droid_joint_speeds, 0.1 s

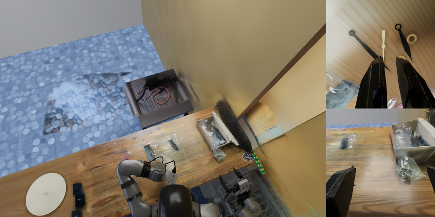R joints 15 -16 -72 -38 24 48 80, 169 -281 128, 89 38 -24, 38 -92 -5, 80. L joints -111 48 -92 -43 -63 72 -31, 175 70 38, -3 1 -100, -92 40 3, 14. Camera 56 47 1041, 48 0 -88, -1 -100 0

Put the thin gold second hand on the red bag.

[0.00, 0.00, 0.00, 0.00, 0.00, 0.00, 0.00, 0.00, -0.01, 0.02, 0.00, 0.00, 0.00, 0.00, -0.01, 0.82]
